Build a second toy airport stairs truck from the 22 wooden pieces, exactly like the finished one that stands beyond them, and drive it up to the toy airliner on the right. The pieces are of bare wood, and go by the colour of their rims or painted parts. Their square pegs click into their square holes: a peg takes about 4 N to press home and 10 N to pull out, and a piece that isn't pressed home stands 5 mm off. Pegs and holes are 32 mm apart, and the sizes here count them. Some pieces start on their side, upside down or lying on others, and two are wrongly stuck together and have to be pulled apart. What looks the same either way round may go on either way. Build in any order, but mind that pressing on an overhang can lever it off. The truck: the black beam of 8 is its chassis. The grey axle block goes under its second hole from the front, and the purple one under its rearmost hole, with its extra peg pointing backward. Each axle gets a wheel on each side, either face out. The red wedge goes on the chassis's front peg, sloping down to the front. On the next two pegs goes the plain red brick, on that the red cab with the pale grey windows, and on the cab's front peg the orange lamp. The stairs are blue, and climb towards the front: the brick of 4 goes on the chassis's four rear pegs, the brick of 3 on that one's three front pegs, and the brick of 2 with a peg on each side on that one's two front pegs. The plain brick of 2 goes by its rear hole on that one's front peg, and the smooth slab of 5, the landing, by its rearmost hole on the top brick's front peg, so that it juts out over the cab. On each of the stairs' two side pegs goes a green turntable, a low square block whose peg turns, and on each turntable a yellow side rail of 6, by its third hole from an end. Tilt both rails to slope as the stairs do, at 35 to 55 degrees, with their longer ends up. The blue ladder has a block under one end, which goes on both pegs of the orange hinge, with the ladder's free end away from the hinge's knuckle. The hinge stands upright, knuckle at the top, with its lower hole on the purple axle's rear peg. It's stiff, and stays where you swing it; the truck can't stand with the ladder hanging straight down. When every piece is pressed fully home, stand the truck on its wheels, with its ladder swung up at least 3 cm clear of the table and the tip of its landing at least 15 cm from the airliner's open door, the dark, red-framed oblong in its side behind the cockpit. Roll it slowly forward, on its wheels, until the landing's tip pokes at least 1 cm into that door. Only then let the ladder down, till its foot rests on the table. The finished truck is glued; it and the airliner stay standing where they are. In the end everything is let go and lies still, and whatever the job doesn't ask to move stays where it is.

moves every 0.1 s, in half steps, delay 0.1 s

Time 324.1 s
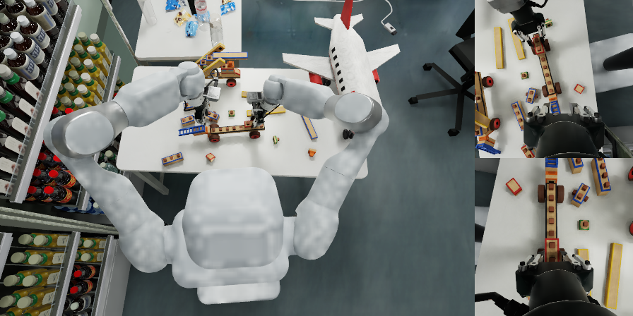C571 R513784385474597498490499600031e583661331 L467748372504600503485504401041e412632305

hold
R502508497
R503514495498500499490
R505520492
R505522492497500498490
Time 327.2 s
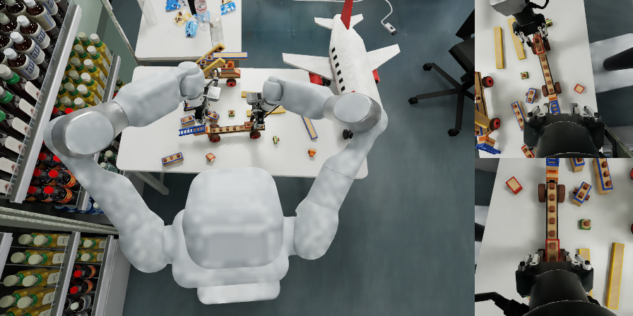C571 R514784384475597498490500600041e583660330 L467748372504600503485504401041e412632305

R517436504
R511456505 L488516523499494497507
R505484503 L475532546500488493507
L471534548500488493505
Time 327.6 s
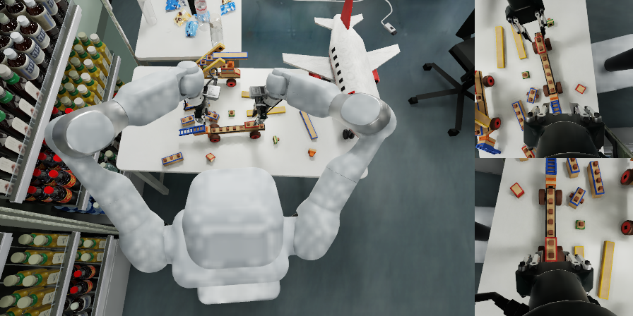C571 R515776385475597498490499600041e585656328 L465750375506600503487504401045e412633306

L471532548500488493500
L473534554500488493500
L467540559498486492500
L479528541499492494500
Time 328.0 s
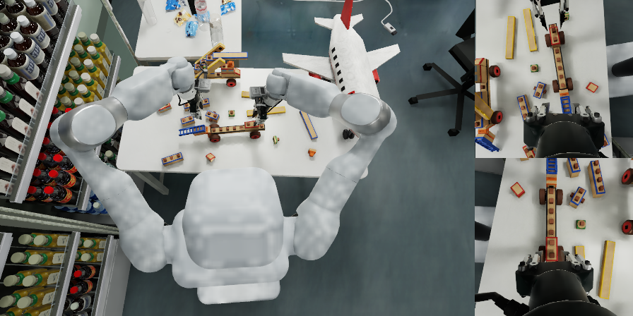C571 R516776385475597498490500600041e585656328 L459758386511599504497504400047e409641312

L476526541500490496500
L475530550500490493500
Re490492501 L468540558500488493500
Re490492501 L475528539498490496500
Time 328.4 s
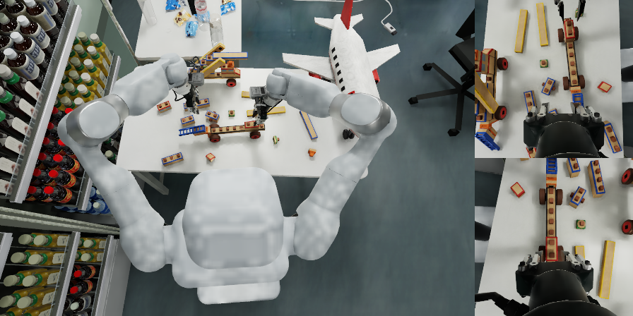C571 R516776385475597498491500600041e585656328 L455764395515599504503504400047e408648317

L477528540499490494500e489542521
L475532550500490493500e488552526
L469542556500488493500
L479526541500490496500
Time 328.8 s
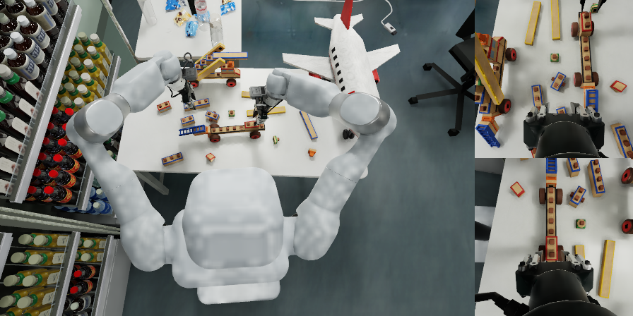C571 R516776385475597498490499600041e584655328 L450770404519598505510503401047e407657322

L481528540499490494500
L479534548499490494500
L474542552499488494500
L481530538499490494500e500554519
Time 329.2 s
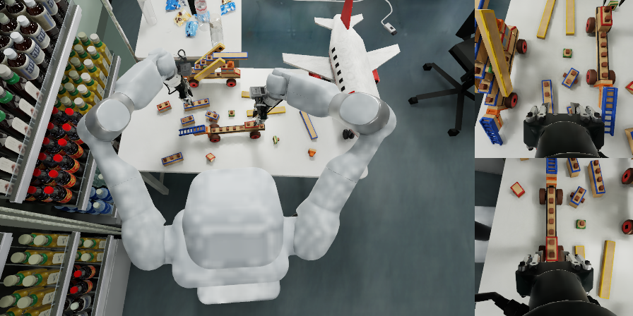C571 R516776385475597498490500600041e584655328 L446776412521598505516502401047e408665326

L490528527499494497500e496546514
L497530519499494497500
L500532514
L499526513499496497500
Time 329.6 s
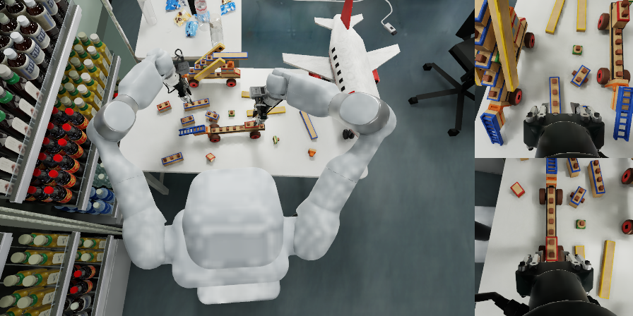C571 R516776385475597498490500600041e584655328 L444782417523597506520501402047e408673329

L500518512
L499514509
L503514507499498497500
L503514507
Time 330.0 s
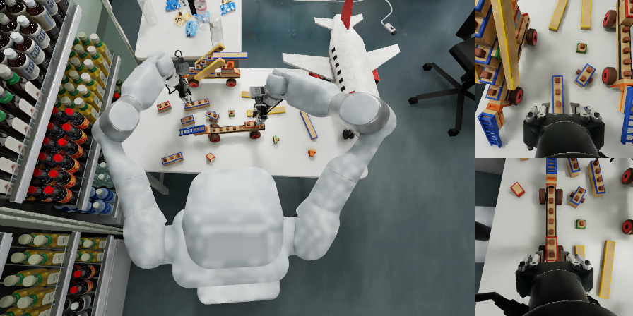C571 R516776385475597498490500600041e584655328 L444786419524597506522501402047e410677331

Re492494502 L498514506
Re492494502 L500512507501498498500
L501506503e493514500
hold
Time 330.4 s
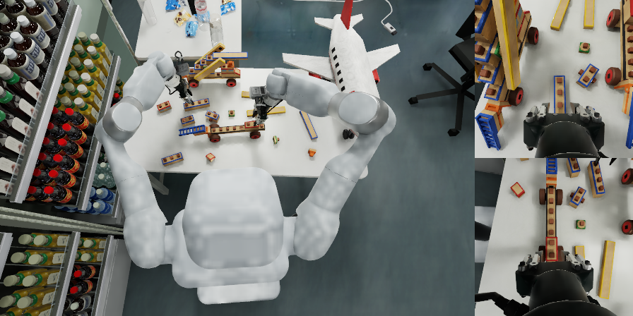C571 R516776385475597498490499600041e583654328 L444788420525597507523501403047e410680331

hold
hold
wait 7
L504518500
L507536500
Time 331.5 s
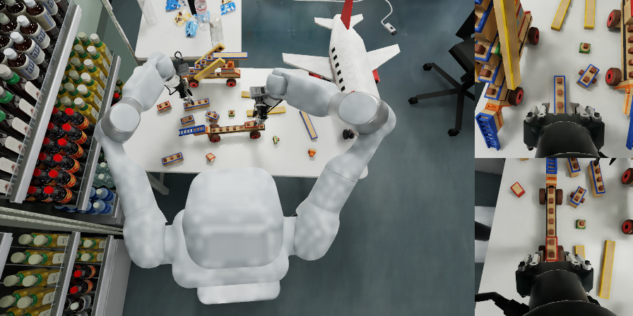C571 R516776385475597498490500600041e583654328 L444789420525597507523501403047e409681331

L507530500
L508524503
L507522507
L509526504
